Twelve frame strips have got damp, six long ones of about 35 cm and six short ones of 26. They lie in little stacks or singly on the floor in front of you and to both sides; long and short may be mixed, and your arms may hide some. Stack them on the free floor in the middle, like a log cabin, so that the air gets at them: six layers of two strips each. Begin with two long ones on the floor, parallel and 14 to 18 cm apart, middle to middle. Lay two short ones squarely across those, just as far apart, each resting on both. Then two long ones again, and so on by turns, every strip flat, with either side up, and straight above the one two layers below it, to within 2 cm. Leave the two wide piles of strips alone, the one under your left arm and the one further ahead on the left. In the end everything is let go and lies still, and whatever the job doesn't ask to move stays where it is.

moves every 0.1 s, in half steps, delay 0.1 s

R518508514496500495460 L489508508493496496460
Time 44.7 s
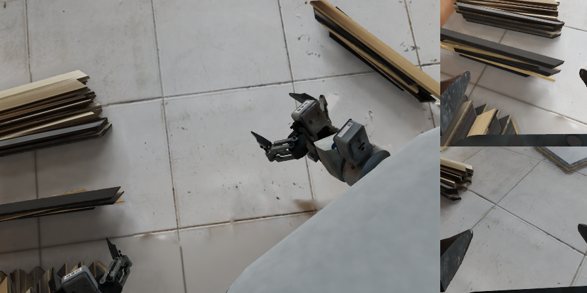C575 R523744330441558556569500572102e632668234 L440746267460560570587500550102e511669141

R537518528489498490460 L478518516486490493460
R550518546490498486460 L470512527487486491460
R553518550490498486473 L469512529488484489473e462554539
R547516545490498488485e524502553 L470510527489486492484e449548532
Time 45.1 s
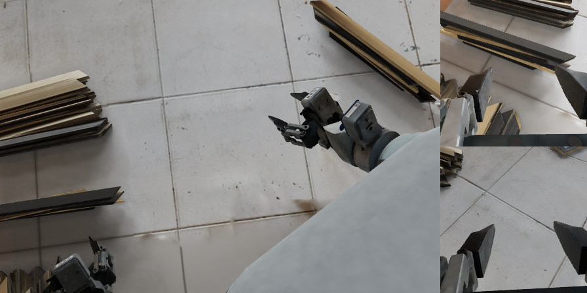C575 R532749336446567550568501573053e635668240 L436751269459570558581499558052e509677148

R551518545490498486493e527500561 L472510528489488492493
R555520547488498485500 L475514526488484489500
R550516546490498486500 L474510525489482490500e421540531
R552516547488498485500 L475510523491482491500e363526512
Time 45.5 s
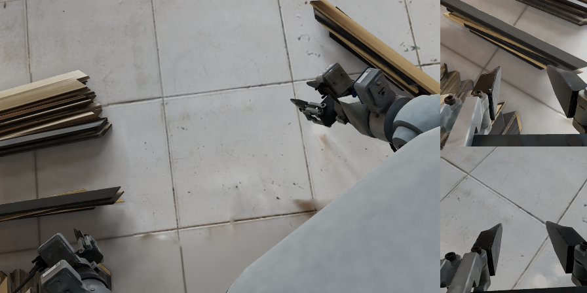C575 R542753345452576543568501574046e639668252 L431754273459578547573498568046e499686156

R555518547488498485500e529486583 L472512519488486494500
R551514549490498486500e532476586 L479510523489486492500
R556518545489498483500 L477508522491484491500e426524547
R556518547488498485500 L474510520491482491500e436524553
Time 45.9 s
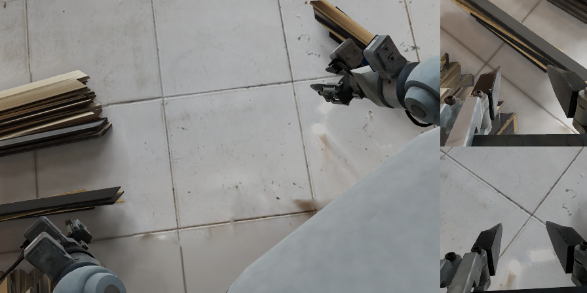C575 R552756352460585534566501575046e644663268 L426757276459584535565499576046e481691162

R555514547490498486500e535438615 L475508518491484491500
R558516548489498483500e530422624 L476508519492482489500
R558518544487496482500 L476508519494478490500
R557516546489498483500 L475506518493480492500
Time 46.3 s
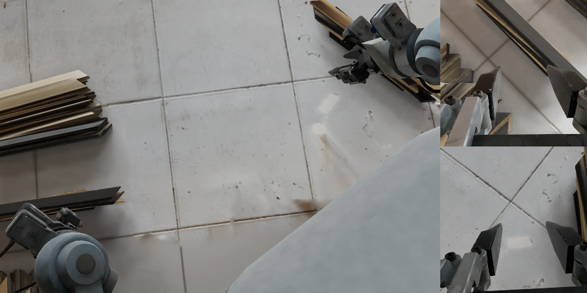C575 R562759361468591526565501576046e649652288 L422759279462589525553500585046e473696173

R557514543489498483500e497432597 L480508517494480490500e468514553
R562516546489498483500e489428603 L476506517494480490500e461510549
R561514548490498484500 L476506515494482490500
R560518545489498483500 L478506516496480491500
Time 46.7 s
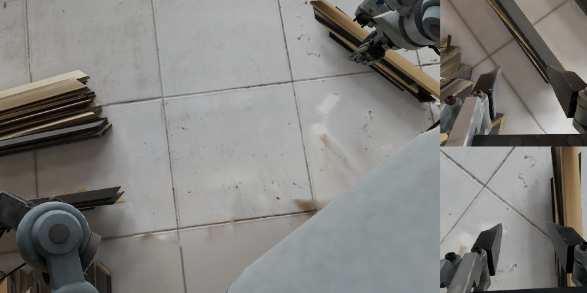C575 R573762370478596518564500577046e647640307 L418760281466593515541500591046e469699183

R558520544487498482500e466452586 L478506516497476489500e467504546
R556516547489498483500e464456578 L479506514497478489500e450496535
R556526545490498484500 L470506514496478491500
R551536540491500486500 L476510517496472487500
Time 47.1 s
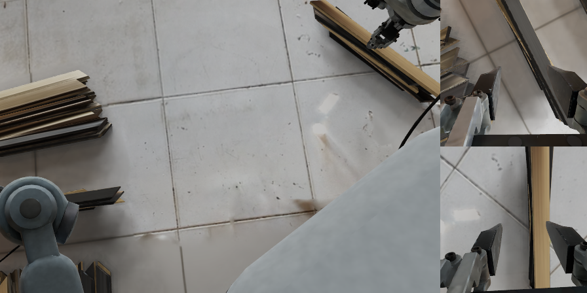C575 R583766377488599508563501578046e641634320 L415762284472596508526500597046e460698191

R534524529496500491500 L483506511498482490500e357440502
R518522518 L458502498494484499500
R506528505496500498500 L487514516498476487500
R504522502 L475516518497468485500e448474543
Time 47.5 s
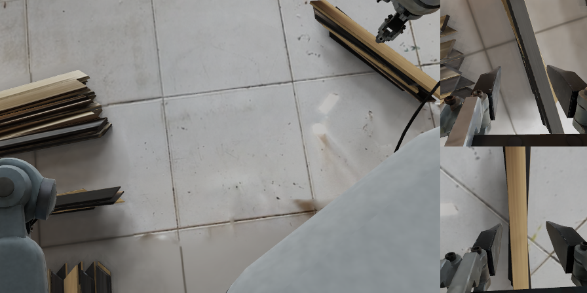C575 R587772380492600506563500578046e637635325 L413764287480598503509499600046e443691195

R503506506 L466516514498468487500e461480540
L474520511498474490500
L482522509500480491500
Re495488509 L489520508502484492500
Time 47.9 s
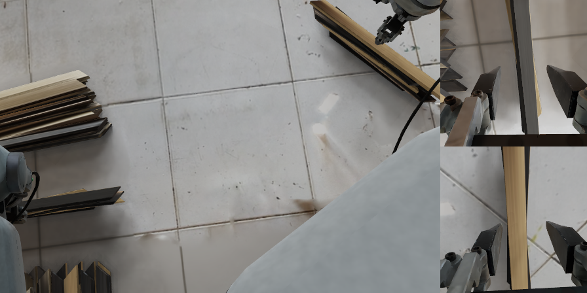C575 R588772381493600505563500578046e636636326 L408768289488599499490500600046e437688202

Re495486509 L489510503500490496500e472480506
R504498502 L495508504e465476502
L490510502499498502500
L497516501500496500500
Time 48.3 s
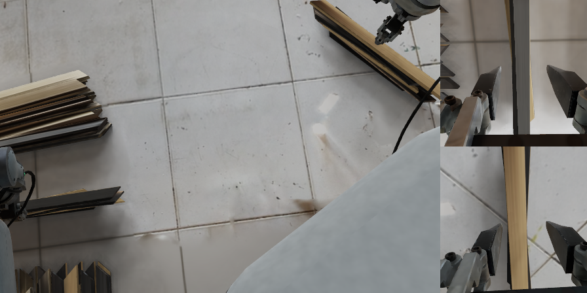C575 R588772381493600505563500578046e636635327 L406770290490600499485500599046e434686203

L497516501
L499514502501496498500e478484502
L500508500e477482501
L490500497
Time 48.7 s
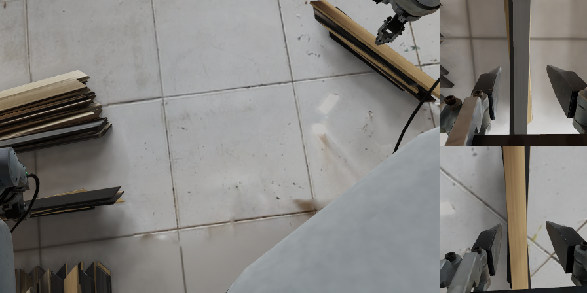C575 R588772381493600505563500578046e636635327 L406773290491600499483499598046e433685203

hold
hold
hold
L503516499
L504532497
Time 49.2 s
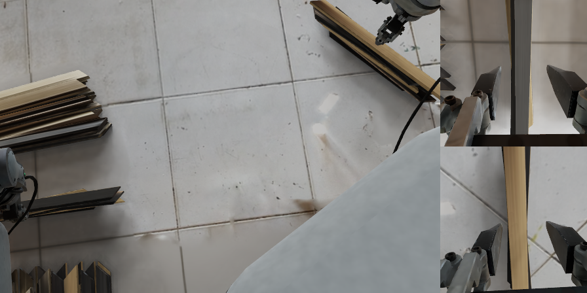C575 R588772381493600505563500578046e636635327 L406773290491600500483499598046e432684203

L506542492
L506544489e495496504
L504532493e490492506
L497520494
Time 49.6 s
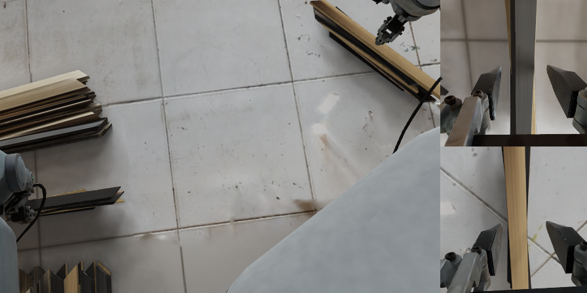C575 R588772381493600505563500578046e636635327 L407781289492600499483499599046e432684204

L496508500499500502460
L498504499497500501460
L499500502500500500465
L500498500500500500477
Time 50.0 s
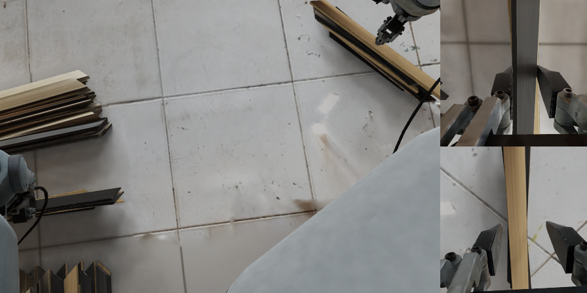C575 R588772381493600505563500578046e636635327 L407782289491600499483500598023e432684205

L498498499500500500477
L500498500500500500477
L500490500
L500480500
L500464500
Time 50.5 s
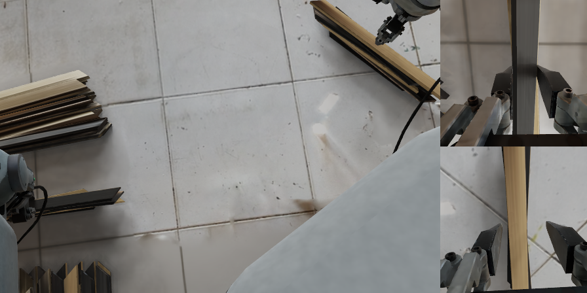C575 R588772381493600505563500578046e636635327 L407780289491600498483500598023e431683204

L499454502e472474490
L497452505e468470492
L495454504
L503474504
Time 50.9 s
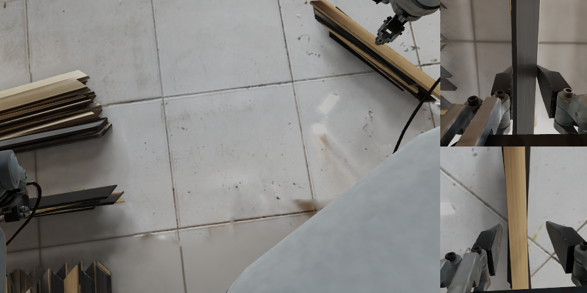C575 R588772381493600505563500578046e636635327 L407772289491600498482500598023e427680203

L501490503
hold
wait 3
L517500507500512500490
L535500511500522500490
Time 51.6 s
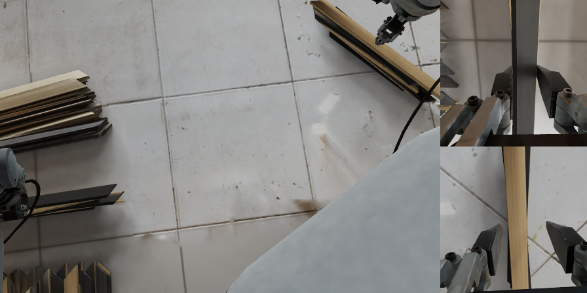C575 R588772381493600505563500578046e636635327 L407770289491600499485500599023e426679202

L568500522500540500490
L591500529500554500490e491492513
L609500537501562498490e489492521
L608498536500564500490
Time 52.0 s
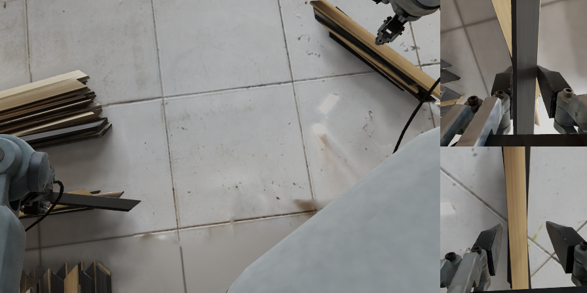C575 R588772381493600505563500578046e636635327 L423771294491600502519500598023e426679205

L609498534500564500490
L612498536501564498490
L610500535503564499490
L610500535502564501490
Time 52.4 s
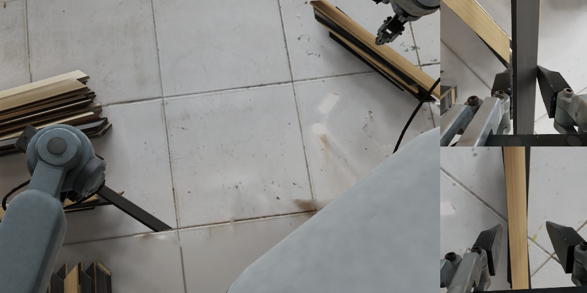C575 R588772381493600505563500578046e636635327 L444771301493600506560500580023e426679212

L612510531500564500490e499492563
L610518535501564498490e498486573
L592544527499558502490
L581564522499550502490
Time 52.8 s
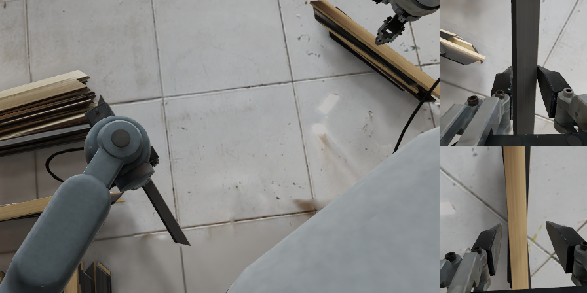C575 R588772381493600505563500578046e636635327 L466774308496599509589499546023e428679222

L555576511497532501490
L528576503497518501490e511494548
L506564497497508501490e498484542
L494546499
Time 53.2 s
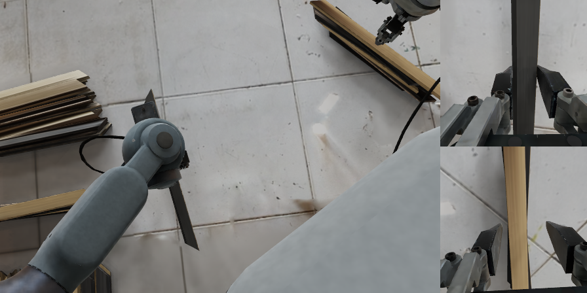C575 R588772381493600505563500578046e636635327 L476788310499600509595498530023e432680231

L493524501
L498510499e499496511
Le498494508
hold
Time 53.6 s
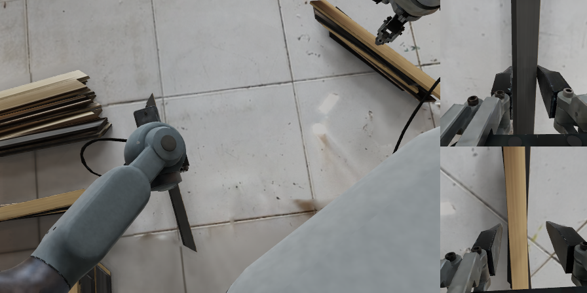C575 R588772381493600505563500578046e636635327 L474791310498600509595499530023e432679234

hold
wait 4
R500518496 L500512500
R498534490500502500500 L501526498
R500544487 L500534496
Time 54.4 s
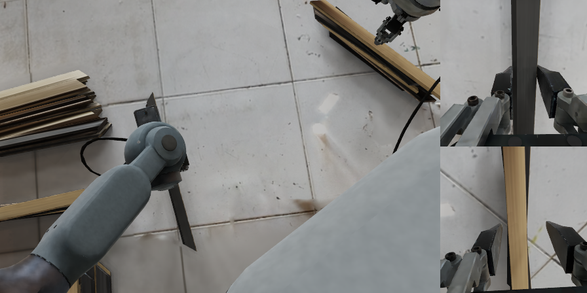C575 R587775381493600506563500578046e635636327 L474793311498600510595499530023e432678235

R503542490 L502536492e504492522
R505532496 L501526494e498486526
R506522497 L492516498
R504512500501500498460e494498508 L494506499499500502523
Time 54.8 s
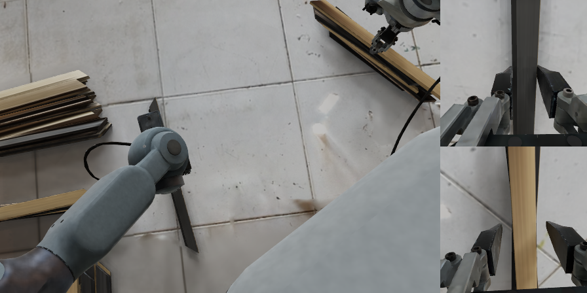C575 R587781379493600505563500577046e633640328 L475798310498600509595499530023e433678238

R503506499501500498460e495494509 L498502499499500502523
R502500501500500500465 L500500500500500500520
R502498501500500500478 L500500500500500500506
R500500500500500500478
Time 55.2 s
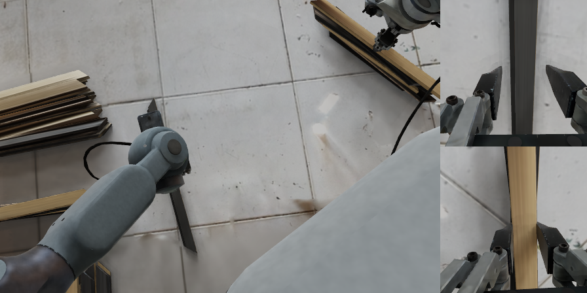C575 R588782379493600506563500577023e633640329 L475798310498600509595499530045e433678238

R500500500500500500478
hold
R500490500 L498492499
R500480500 L498484499
R500464500 L502470501e480476508
R497456501 L505460503e477470510
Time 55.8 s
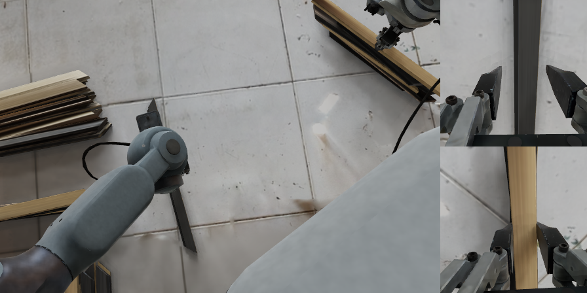C575 R588778379493600505564500577023e634637328 L475796309498600508595500531045e431676238

R496454503 L501458503
R496458500 L503464499
R496474500 L504480500
R496490500 L504490505
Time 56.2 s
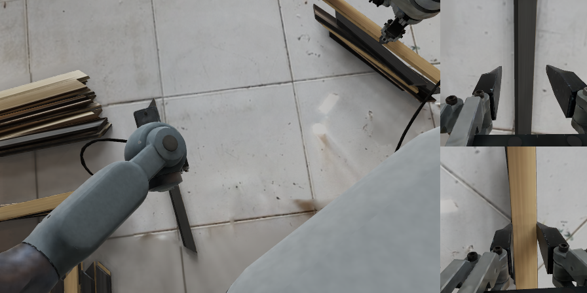C575 R588771379493600506564500577023e636632328 L474789309497600509595500530045e428673239

L504498502
L504498502
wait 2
R481500488500504500490 L498474499500498500500
R466500473500508500490 L495450497498496499500
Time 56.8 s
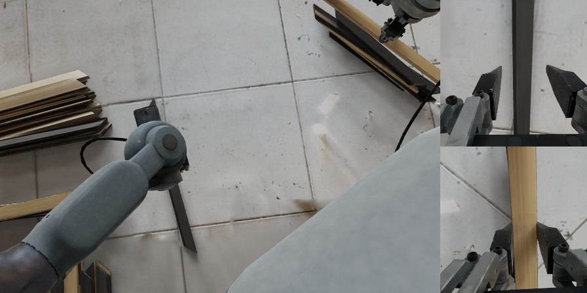C575 R587770379494600506565499576023e636632328 L475788309497600508595500531045e426671238

R434502445499512502490 L464426495496478498500
R414502428499516502490 L437414487493460496500
R391502414499518502490 L407432483492446494500
R391500411497518501490 L401456482492440494500
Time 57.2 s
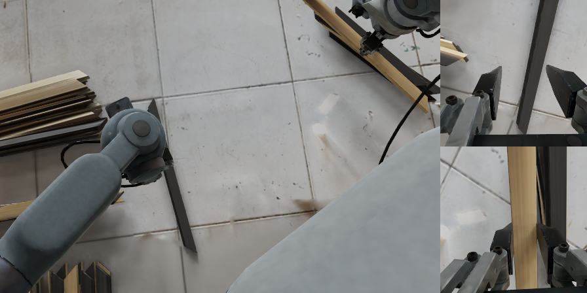C575 R573770368495600508574498567023e635636328 L464773306500600502585499553045e420667232

R387500410498518504490 L392482473490436493500
R390500416499518502490 L392492473491436491500
R390500413499518502490e460558513 L385500469489434490500
R389498415499520502490e452562514 L388504469490434488500
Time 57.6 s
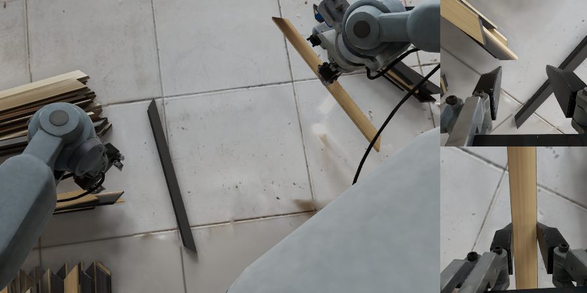C575 R551771351496600508584499555023e629648328 L443770300508600496553499585045e415663222

R392500417499520502490 L387506470495434488500
R390502416499520502490 L386506468495434488500
R395512416499520502490 L393510467496438487500e509522448
R395522416499520502490 L396512471498440487500e518534453
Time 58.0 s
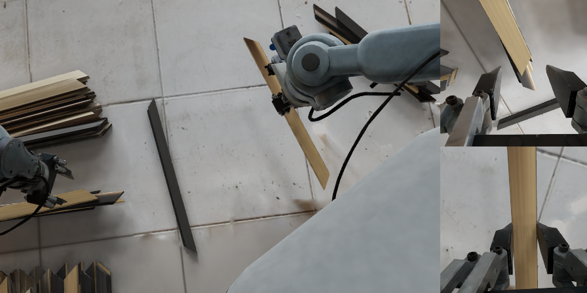C575 R530771335497600509591499542023e617663328 L422770295518598499510499599045e413662213

R412544427499518502490 L416518470499448488500
R427564437500516500490 L427520476500456491500
R459574458499510497490 L452524484500472496500e522530489
R475574471498506499490 L465528484499482497500e530540495
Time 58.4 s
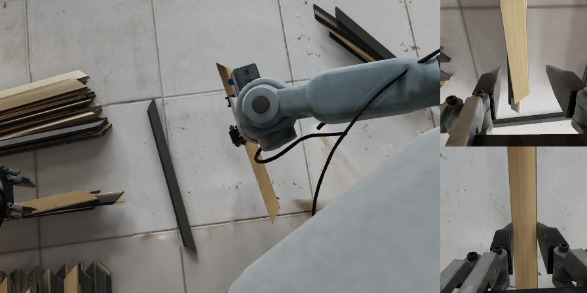C575 R513781322496600508595501532023e604677324 L407773291523597505481499598045e416667207

R495562493 L494520495500490496500
R503550495 L497510494
R504528500 L499504497
R504512497 L502504496e509512500
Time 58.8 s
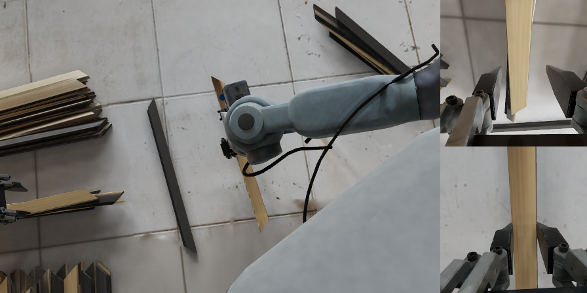C575 R513791321497600509595500530023e600682322 L406775290525597507477499597045e419671207

L502504496e509512500
L504504497
hold
hold
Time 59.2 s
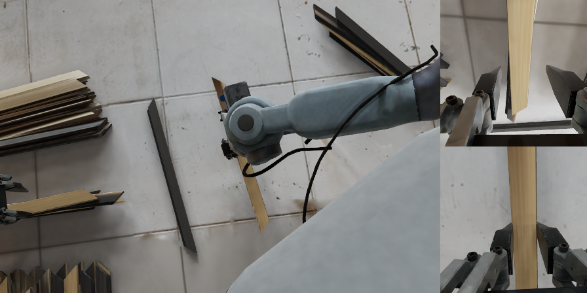C575 R513791321497600509595500530023e599682322 L406776290525597506477500597045e419671207

hold
hold
hold
hold
hold
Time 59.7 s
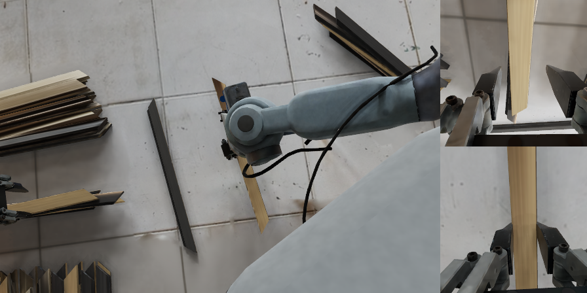C575 R513791321497600509595500530023e599683321 L406776290525597506477500597045e420672207

hold
R501514503 L501518498
R501528503 L500534496
R504534502 L502544492
R503532499 L500542491e528530512
R502522501 L501530494e527530509
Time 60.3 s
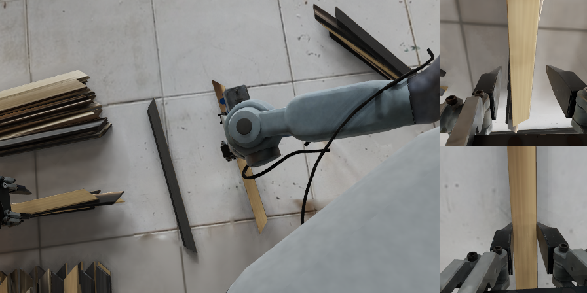C575 R512796321497600509595501530023e598684320 L406783289524597506478500598045e422674208

R504516500 L504520500
R502508501501500498523 L497508501500498500460
R503502499501500498523 L499502502500500500460
R500500500500500500521 L499498502500500500466
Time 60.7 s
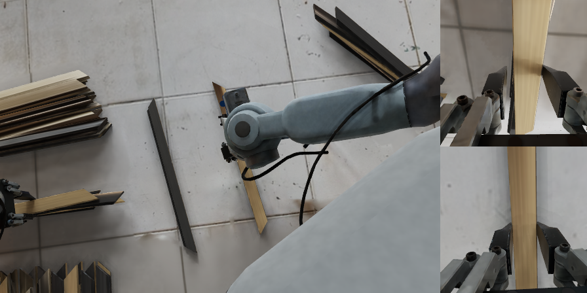C575 R512799321497600509595500530039e597684320 L407786289525597506477500597026e424677209

R501500503500500500507 L499498502500500500474
L499498502500500500474
L498498504500500500474
hold
